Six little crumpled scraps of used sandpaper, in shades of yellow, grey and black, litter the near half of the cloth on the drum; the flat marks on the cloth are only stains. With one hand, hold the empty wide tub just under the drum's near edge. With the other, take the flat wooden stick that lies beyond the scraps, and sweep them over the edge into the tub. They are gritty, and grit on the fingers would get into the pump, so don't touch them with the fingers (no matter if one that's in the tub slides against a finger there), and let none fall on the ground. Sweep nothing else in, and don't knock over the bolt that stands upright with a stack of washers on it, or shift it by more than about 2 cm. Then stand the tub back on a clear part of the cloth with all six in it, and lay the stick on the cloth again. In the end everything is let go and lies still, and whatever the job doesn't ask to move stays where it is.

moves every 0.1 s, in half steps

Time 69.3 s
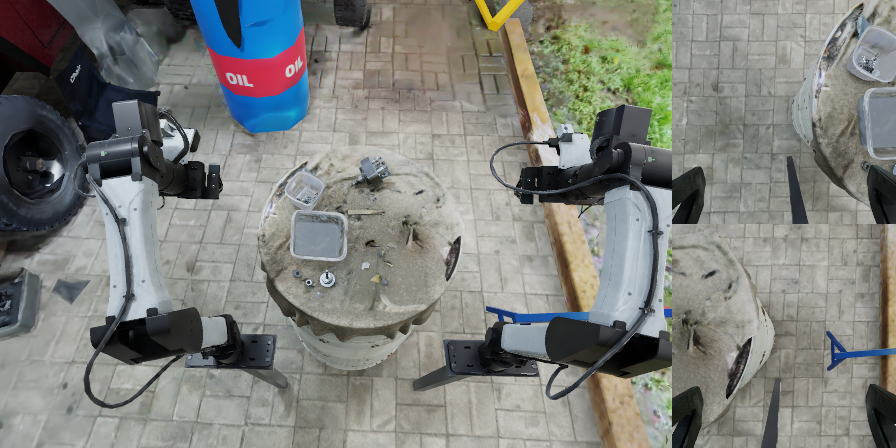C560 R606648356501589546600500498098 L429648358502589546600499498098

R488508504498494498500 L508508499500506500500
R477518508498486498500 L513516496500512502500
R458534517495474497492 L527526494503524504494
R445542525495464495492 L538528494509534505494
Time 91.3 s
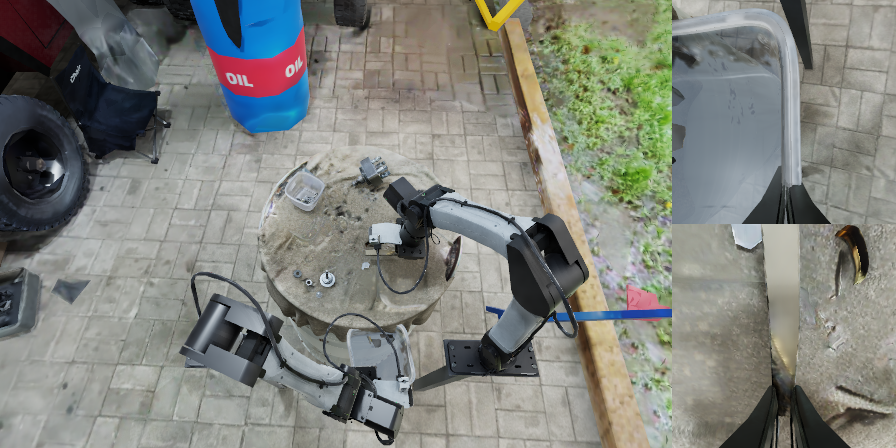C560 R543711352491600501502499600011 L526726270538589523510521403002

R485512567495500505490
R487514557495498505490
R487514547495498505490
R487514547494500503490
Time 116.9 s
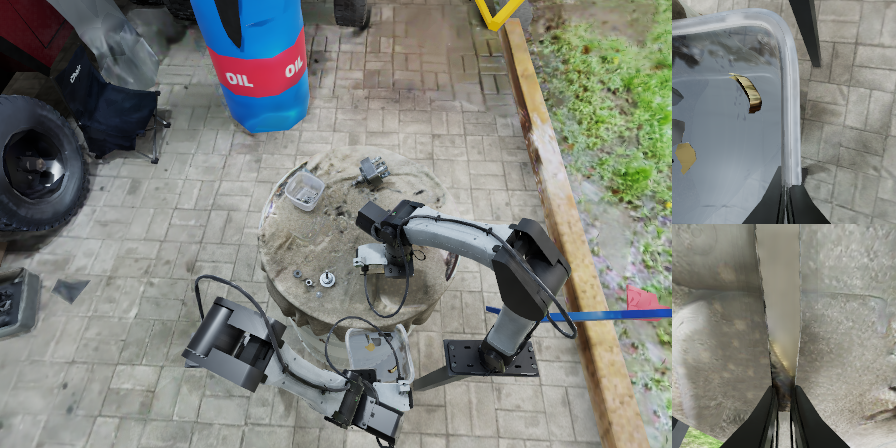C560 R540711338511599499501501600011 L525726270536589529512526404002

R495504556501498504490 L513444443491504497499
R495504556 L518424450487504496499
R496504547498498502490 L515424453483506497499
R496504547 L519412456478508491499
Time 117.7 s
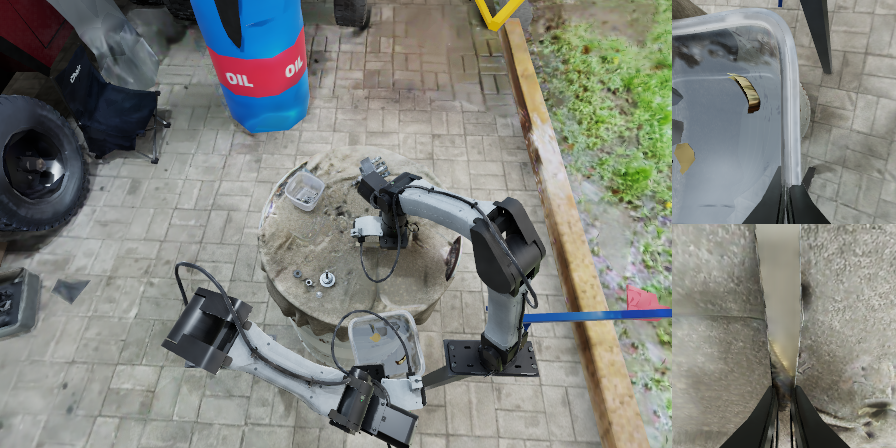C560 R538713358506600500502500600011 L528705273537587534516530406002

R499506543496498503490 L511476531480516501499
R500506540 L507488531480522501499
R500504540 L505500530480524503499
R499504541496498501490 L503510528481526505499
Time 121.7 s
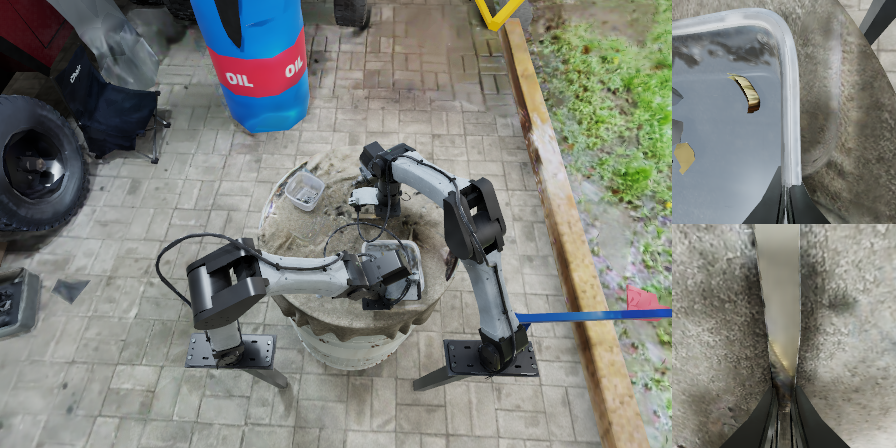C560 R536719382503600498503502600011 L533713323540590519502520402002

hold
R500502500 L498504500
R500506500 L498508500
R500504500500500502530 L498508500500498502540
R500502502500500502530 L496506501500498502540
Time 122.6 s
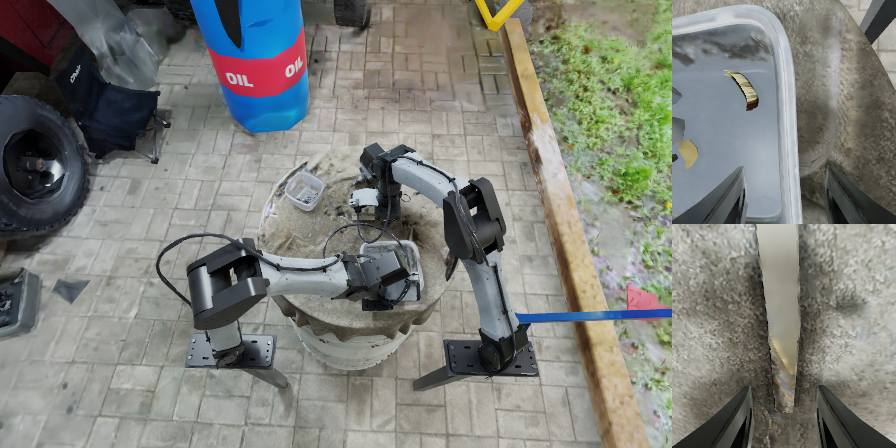C560 R536720381503600497503503600039 L533714322539590519501520402048

R515432506 L472442490
R522398511 L465406485
R524372520511500506500 L465382485505498491500
R522356525516498510500 L470376489506498489500
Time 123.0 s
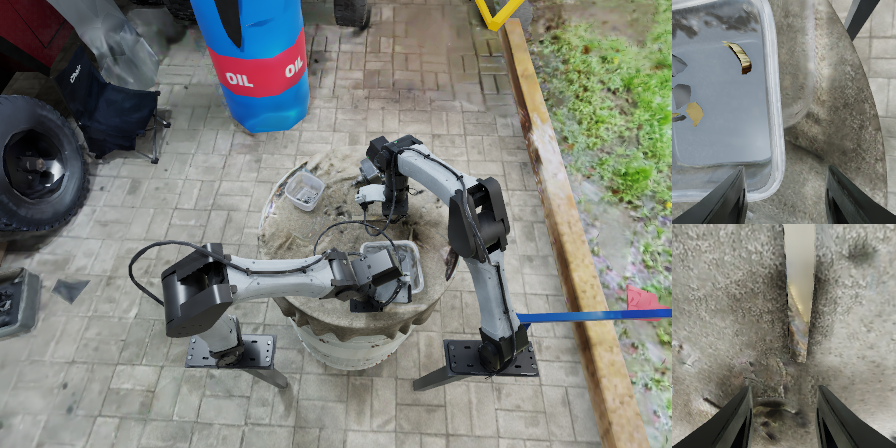C560 R541712379506599491504509600039 L524704318536592517499519402048

R512382522518498509500 L489406498504496489500
R501418520518498509500 L509434507506496489500
R496448511511498506500 L513460508505496491500
R497460507509498505500 L507470507503496493500
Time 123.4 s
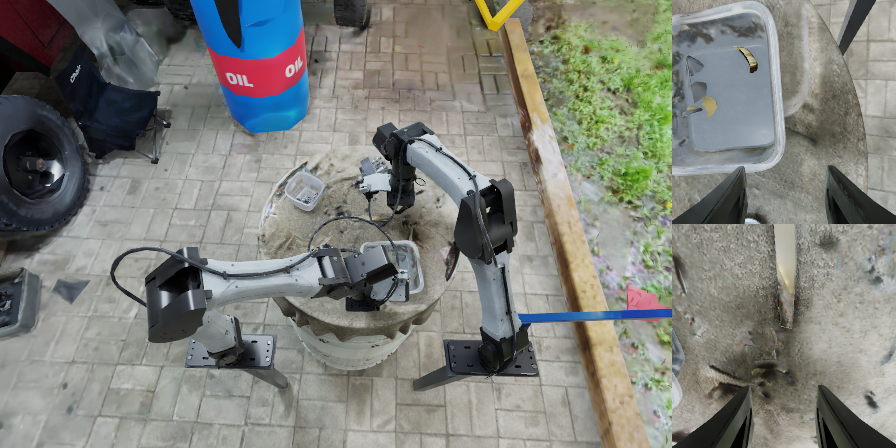C560 R542704381504600494503506600039 L523698317538591518499519402048

R495460509509498505500 L507470507503496493500
R495462509509498505500 L507470507503496493500
R495464509509500505500 L508472509503496493500
R499472504507500503500 L507478507503496493500
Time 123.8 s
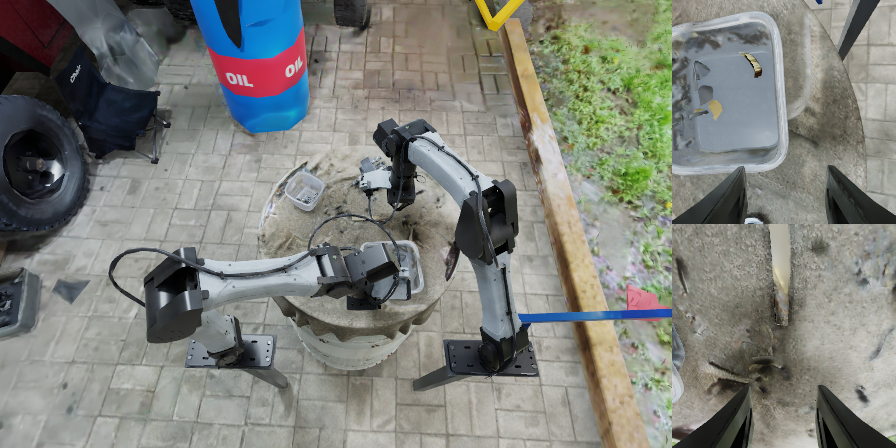C560 R542701382503600497503503600039 L524695318539590518500520402048

R498482502 L503488506
R500492502 L499496504
hold
hold
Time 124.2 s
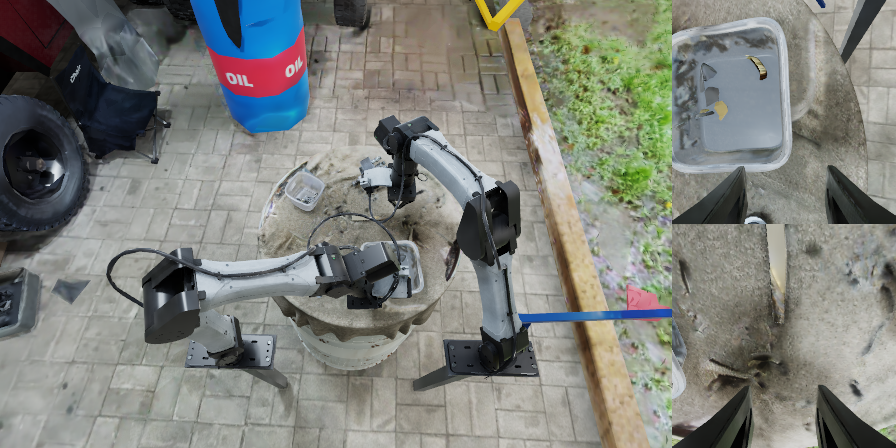C560 R542699382502600498503502600039 L524694318540590519502520402048

hold
hold
hold
hold
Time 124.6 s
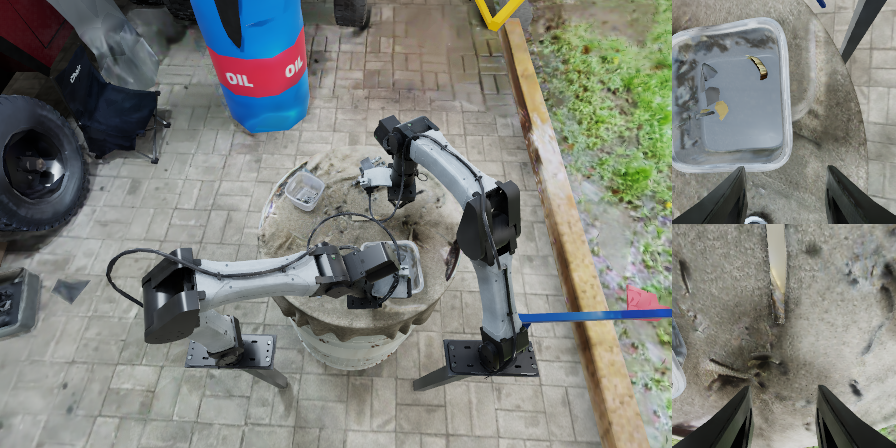C560 R542699382502600498503502600039 L524694318540590520502521402048

hold
hold
hold
hold
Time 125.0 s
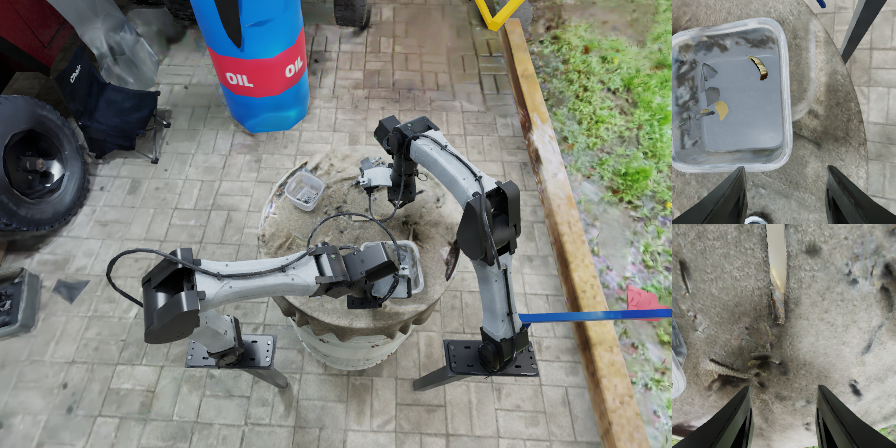C560 R542699382502600498503502600039 L524694318540590520502521402048

hold
hold
hold
hold
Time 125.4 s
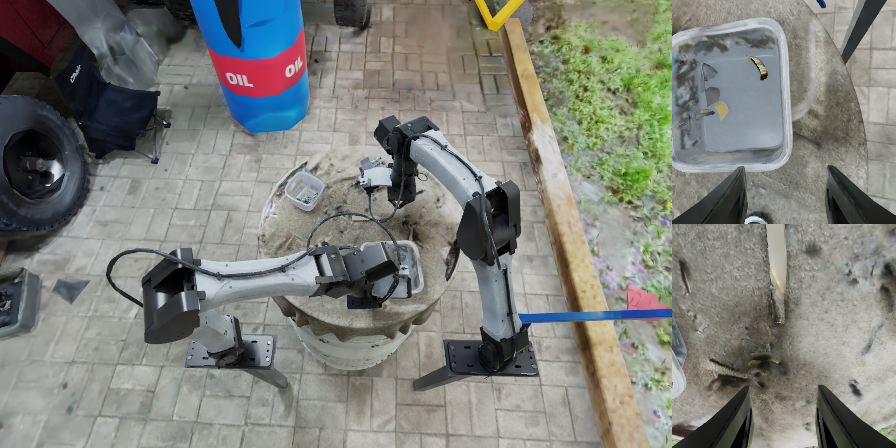C560 R542699382502600498503502600039 L524694318540590520502521402048

done
